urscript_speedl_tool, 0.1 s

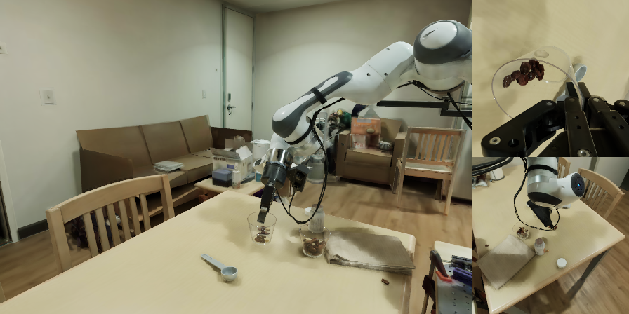R 77 369 758, -31 69 -66, -4 -70 -71, 7. Camera 471, 0 24 97, 100 0 0

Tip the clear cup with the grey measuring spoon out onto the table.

speedl(in_tool([-0.002, 0.059, 0.048, 0.70, -0.08, -0.02]), a=5)
rq_move(237)
